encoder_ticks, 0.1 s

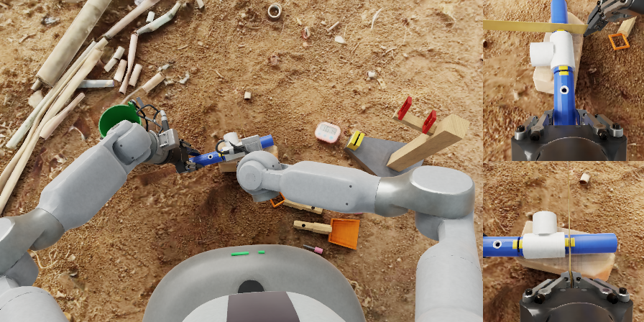R joints -8 69 -66 83 112 -22 60, 450 -11 110, 33 2 -94, 25 -97 6, 2. L joints 23 -49 38 -69 -15 19 45, 459 137 95, 8 -47 -88, -97 -23 3, 32. Camera 148 25 1255, 26 0 -97, -2 -100 0
1955,2835,1297,2990,3317,1799,2732,2,2307,1485,2485,1265,1877,2265,2554,32

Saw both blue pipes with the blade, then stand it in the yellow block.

1958,2844,1300,2971,3318,1793,2721,0,2307,1485,2485,1265,1877,2265,2554,0
